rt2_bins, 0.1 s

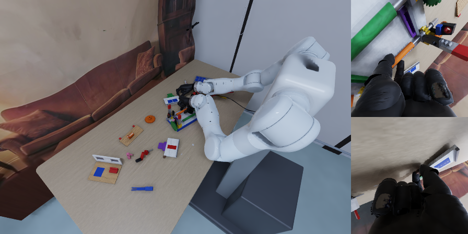R 617 -188 12, 32 81 -50, -89 43 12, 12, tips 13 -137 185, 8 -159 187, -6 -136 119, 4 -135 105, 26 -135 103. L 483 -50 40, 1 0 -100, 95 -30 1, 22, tips 18 137 190, 20 169 187, -2 143 106, 14 142 90, 39 133 86. Camera 75 610 843, 39 -54 -75, -81 -59 0

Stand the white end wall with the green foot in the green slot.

0 128 128 134 128 128 128 255 128 128 128 128 128 128 128 128 128 128 128 128 128 128 128 128 128 128 128 128 128 190 128 128 128 128 128 128 128 128 128 128 128 128 128 128 128
